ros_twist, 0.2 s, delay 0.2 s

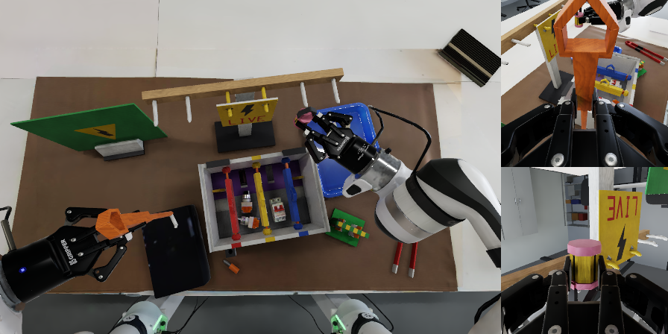R 642 -121 355, 61 79 -4, -79 62 3, 30. L 418 218 434, 43 -73 -52, -86 -52 1, 20. Camera 454 18 866, 15 -2 -99, 0 -100 2

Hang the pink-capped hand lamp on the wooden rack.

right_twist: {linear: {x: 0.014, y: 0.004, z: -0.001}, angular: {x: 0.00, y: 0.00, z: 0.00}}
right_gripper: {position: 0.000}
left_twist: {linear: {x: 0.000, y: 0.000, z: 0.000}, angular: {x: 0.00, y: 0.00, z: 0.00}}
left_gripper: {position: 0.000}
